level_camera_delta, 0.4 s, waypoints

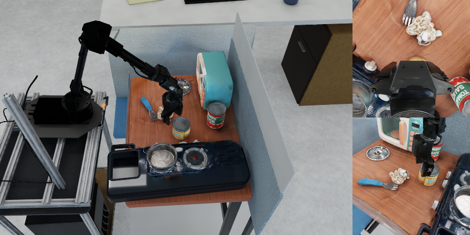R -10 869 707, 0 100 1, 68 0 73, 50. Camera 949, 0 78 63, 100 -1 0

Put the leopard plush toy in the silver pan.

R482514564499443500501
